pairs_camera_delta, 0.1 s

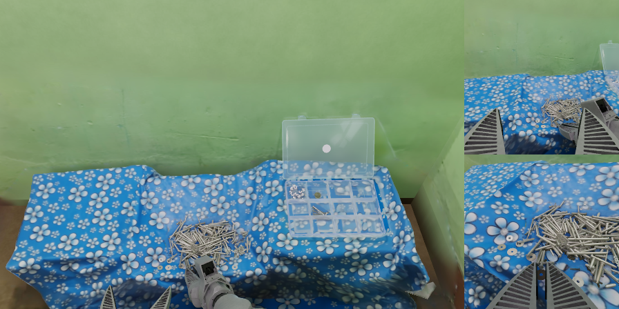R -118 343 1143, -40 -5 92, 88 -29 37, 12. L -204 303 856, 1 -42 91, 100 1 -1, 119. Camera 1098, -2 -66 -75

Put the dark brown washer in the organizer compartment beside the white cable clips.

R: position x=+15 y=-22 z=-27 rotation rx=-0.2 ry=+0.3 rz=-0.4 grip=-6 | L: grip=-1
